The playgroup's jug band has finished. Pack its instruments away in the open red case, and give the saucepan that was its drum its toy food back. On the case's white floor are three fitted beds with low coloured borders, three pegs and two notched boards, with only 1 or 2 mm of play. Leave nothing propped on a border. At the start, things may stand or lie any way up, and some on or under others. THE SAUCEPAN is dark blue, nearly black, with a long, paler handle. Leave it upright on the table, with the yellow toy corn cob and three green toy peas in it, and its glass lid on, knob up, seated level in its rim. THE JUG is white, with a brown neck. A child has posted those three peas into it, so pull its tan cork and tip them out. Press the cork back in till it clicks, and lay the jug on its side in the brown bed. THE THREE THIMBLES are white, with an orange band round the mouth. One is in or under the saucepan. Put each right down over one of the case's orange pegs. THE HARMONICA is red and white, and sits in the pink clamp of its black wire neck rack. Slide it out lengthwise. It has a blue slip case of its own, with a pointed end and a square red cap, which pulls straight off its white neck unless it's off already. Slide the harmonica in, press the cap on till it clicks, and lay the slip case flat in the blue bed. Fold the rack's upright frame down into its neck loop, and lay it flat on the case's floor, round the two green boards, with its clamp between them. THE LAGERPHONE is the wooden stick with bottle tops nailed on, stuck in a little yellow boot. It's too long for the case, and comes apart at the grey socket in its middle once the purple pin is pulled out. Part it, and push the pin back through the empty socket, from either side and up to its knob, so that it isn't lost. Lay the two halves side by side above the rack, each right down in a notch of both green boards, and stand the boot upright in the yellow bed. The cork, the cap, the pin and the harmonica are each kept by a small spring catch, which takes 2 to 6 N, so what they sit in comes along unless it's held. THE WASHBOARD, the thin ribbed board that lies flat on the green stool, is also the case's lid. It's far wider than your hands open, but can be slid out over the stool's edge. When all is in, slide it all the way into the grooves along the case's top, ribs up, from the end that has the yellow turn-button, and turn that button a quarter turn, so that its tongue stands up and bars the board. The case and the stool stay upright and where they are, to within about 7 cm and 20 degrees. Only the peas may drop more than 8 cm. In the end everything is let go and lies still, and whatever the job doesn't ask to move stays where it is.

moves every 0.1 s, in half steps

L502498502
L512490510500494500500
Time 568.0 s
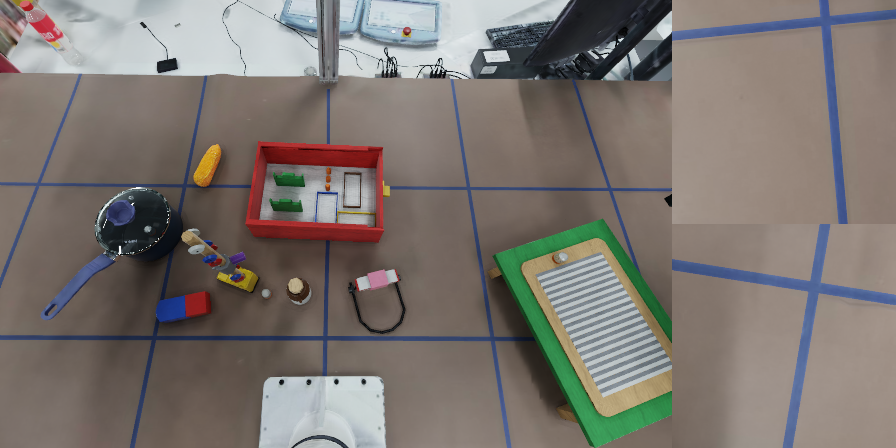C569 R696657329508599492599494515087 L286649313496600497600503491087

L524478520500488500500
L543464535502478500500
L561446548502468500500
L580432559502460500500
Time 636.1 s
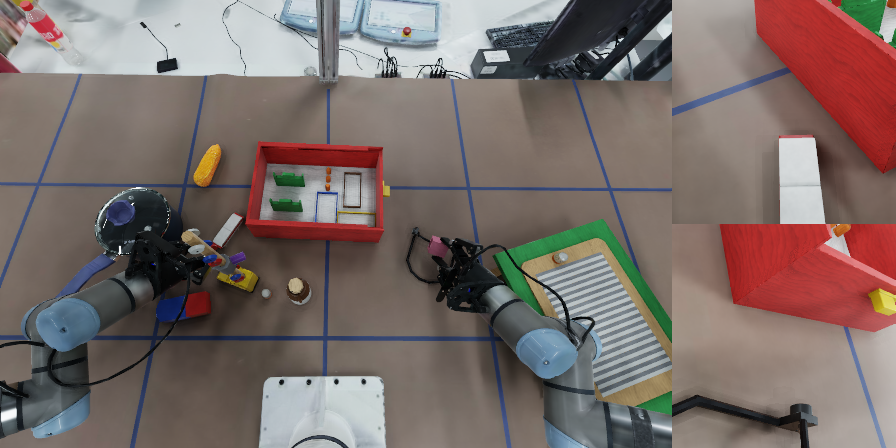C569 R567684309471560575524429566049 L425687307535571561587500450041

R509486482
R512478474
R511476472
R512474467
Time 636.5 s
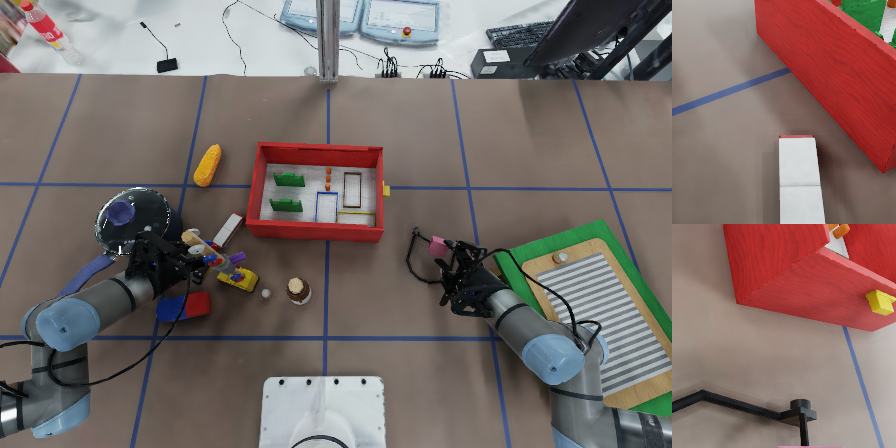C569 R568682307471560574523429566050 L425687307535571561587500450041

R512472465
R514470465
R512472465
R510478474
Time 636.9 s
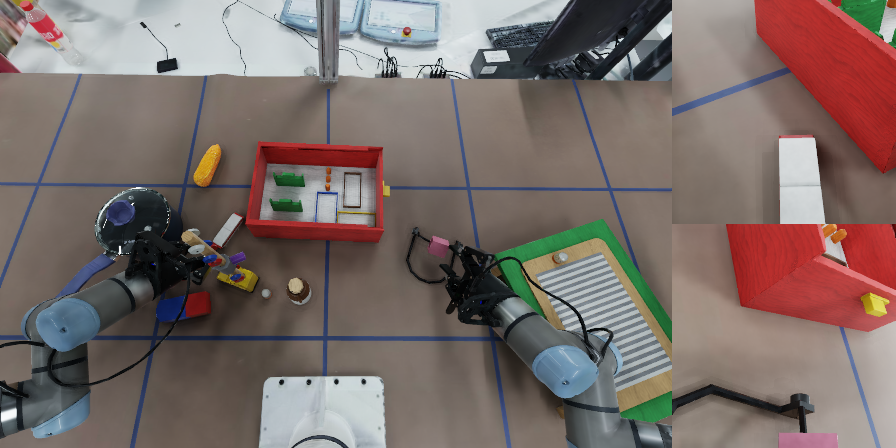C569 R569679303471560574523429566050 L425687307535571561587500450041

R507486482
R505492491
R501494496
hold
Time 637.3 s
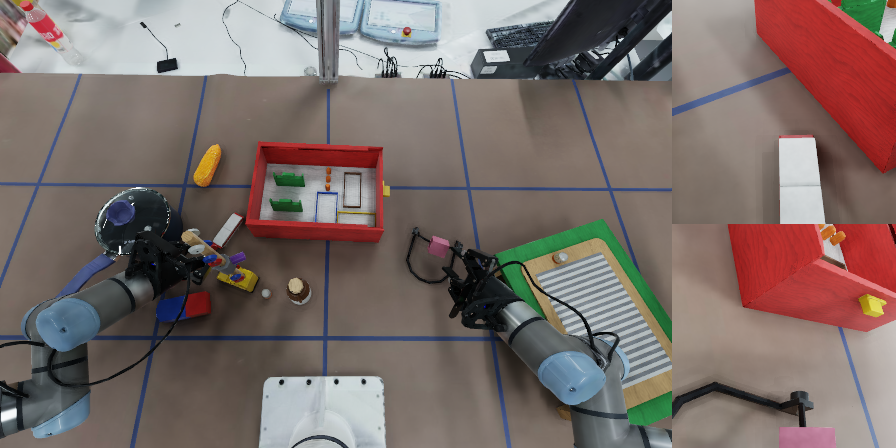C569 R570677301471560574523429566050 L425687307535571561587500450041

hold
hold
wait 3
R496500501
R484498499495498497500
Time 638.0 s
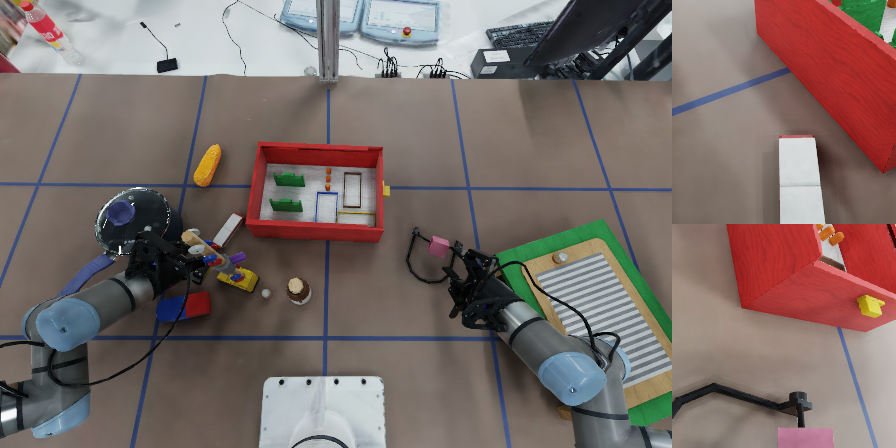C569 R570677301472560575524429566050 L425687307535571561587500450041

R465494498491494494500
R442486496484492489500
R424474495479488483500
R409462492472486481500
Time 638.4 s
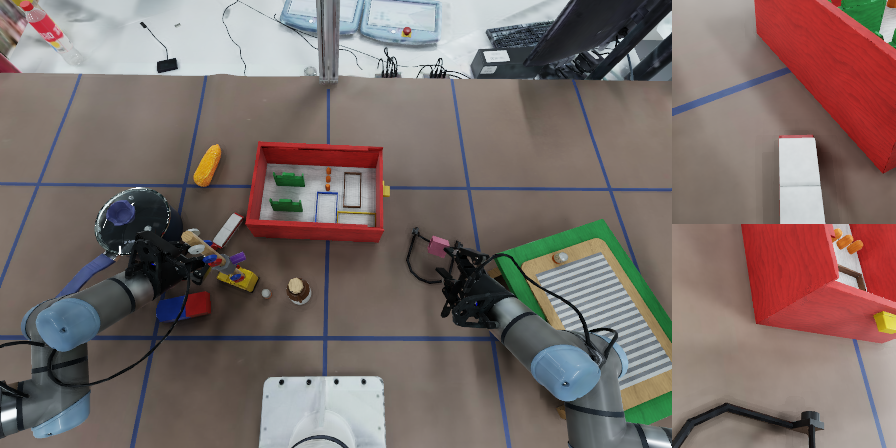C569 R564676300472566570519432571050 L425687307535571561587500450041

R404448485468482477500
R405434478463482476500
R411418469459480475500
R424402461455480476500
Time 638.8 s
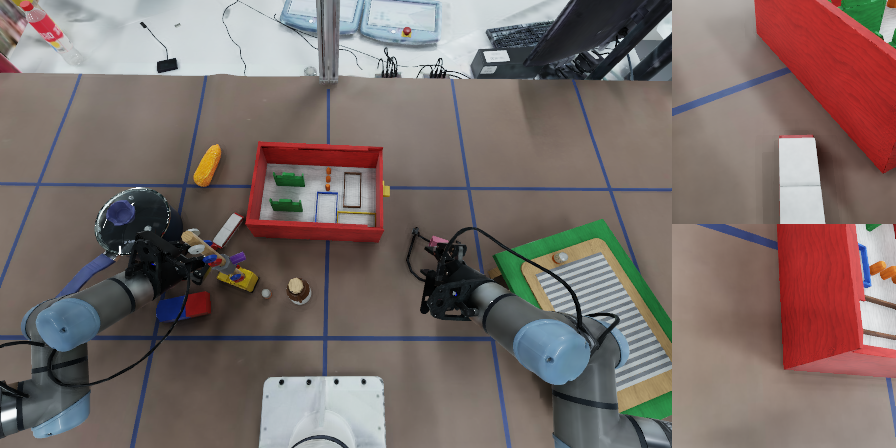C569 R553669298475578557506442581050 L425687307535571561587500450041

R441390452453480476500
R457380443453482478500
R474376436454484480500
R488376431456486483500
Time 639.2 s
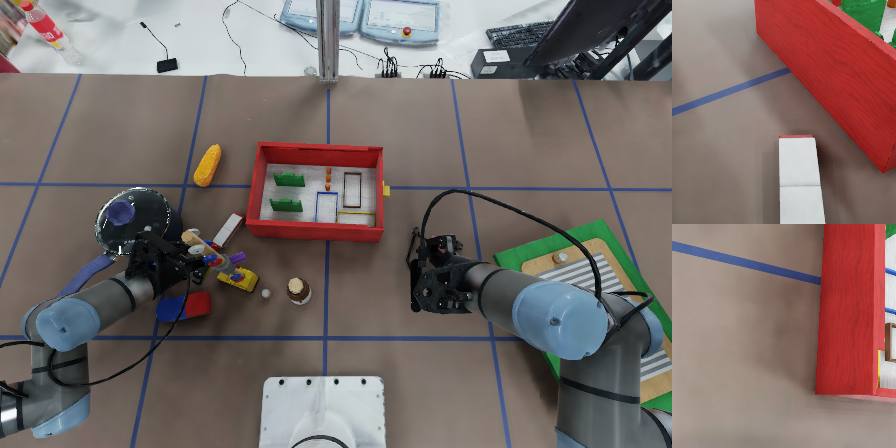C569 R547655292479590539495459591050 L425687307535571561587500450041

R498382431459488487500
R505394434464490490500
R508410444470492493500
R509432458479494496500
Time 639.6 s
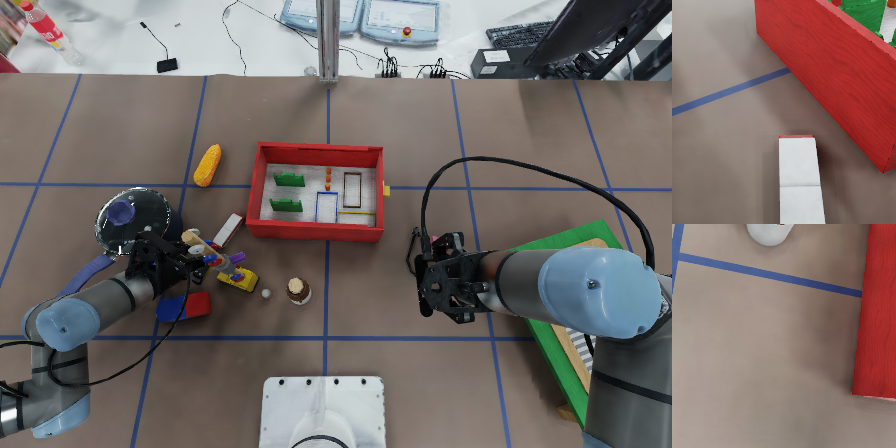C569 R547644284482595525490473596050 L425687307535571561587500450041

R507456472487496496500
R503474485492498499500
R501486492
R500492498
